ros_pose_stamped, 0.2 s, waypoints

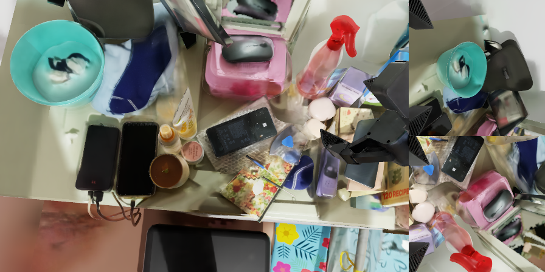R 382 -190 183, 48 32 -81, 77 -60 22, 103. L 268 447 227, 76 -30 -58, -38 -93 0, 103. Camera 177 30 731, 24 2 -97, 9 -100 0
right_pose: {position: {x: 0.3816, y: -0.1895, z: 0.1835}, orientation: {x: -0.842, y: -0.444, z: -0.304, w: 0.032}}
right_gripper: {position: 0.1030}
left_pose: {position: {x: 0.2681, y: 0.4472, z: 0.2269}, orientation: {x: 0.872, y: -0.172, z: 0.451, w: 0.086}}
left_gripper: {position: 0.1030}

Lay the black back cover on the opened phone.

right_pose: {position: {x: 0.3682, y: -0.1991, z: 0.1710}, orientation: {x: -0.823, y: -0.518, z: -0.233, w: 0.021}}
